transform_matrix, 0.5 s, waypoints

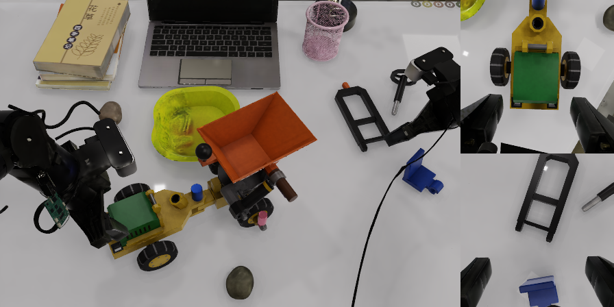R 487 -355 95, 29 32 -90, 55 -83 -12, 89. L 319 132 129, 12 -29 -95, -90 -43 2, 63. Camera 6 -37 726, 56 -1 -83, -1 -100 0
right matrix: 0.785 0.548 0.288 0.487 0.461 -0.828 0.318 -0.355 0.413 -0.117 -0.903 0.095; gripper: 0.089
left matrix: 0.410 -0.904 0.119 0.319 -0.858 -0.427 -0.287 0.132 0.310 0.015 -0.951 0.129; gripper: 0.063

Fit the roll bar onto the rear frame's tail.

right matrix: 0.902 0.339 0.266 0.527 0.311 -0.940 0.141 -0.328 0.298 -0.045 -0.953 0.078
left matrix: 0.410 -0.904 0.120 0.319 -0.858 -0.427 -0.287 0.132 0.311 0.015 -0.950 0.129
